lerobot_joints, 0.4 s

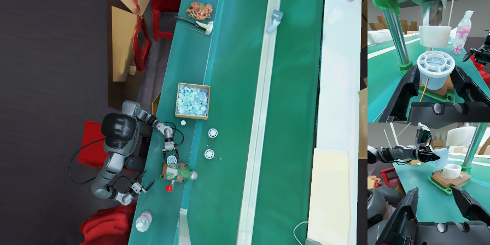R joints 21 -43 13 19 49 -51 68, 138 -176 56, 54 84 -10, 84 -54 0, 66. L joints -10 10 -19 -10 -4 9 -44, 249 -71 93, 35 -93 -4, -93 -36 1, 54. Camera 322 -117 1432, -4 20 -98, 98 20 0
{"right_j1.pos": 21.2, "right_j2.pos": -43.1, "right_j3.pos": 13.0, "right_j4.pos": 18.7, "right_j5.pos": 48.8, "right_j6.pos": -50.7, "right_j7.pos": 67.6, "right_grip.pos": 82, "left_j1.pos": -10.4, "left_j2.pos": 9.9, "left_j3.pos": -19.4, "left_j4.pos": -9.6, "left_j5.pos": -4.0, "left_j6.pos": 8.8, "left_j7.pos": -43.7, "left_grip.pos": 67}

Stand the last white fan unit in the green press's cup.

{"right_j1.pos": 21.2, "right_j2.pos": -43.1, "right_j3.pos": 13.0, "right_j4.pos": 18.7, "right_j5.pos": 48.8, "right_j6.pos": -50.7, "right_j7.pos": 67.6, "right_grip.pos": 83, "left_j1.pos": -17.4, "left_j2.pos": 6.7, "left_j3.pos": -23.9, "left_j4.pos": -13.1, "left_j5.pos": 0.6, "left_j6.pos": 24.6, "left_j7.pos": -39.5, "left_grip.pos": 54}
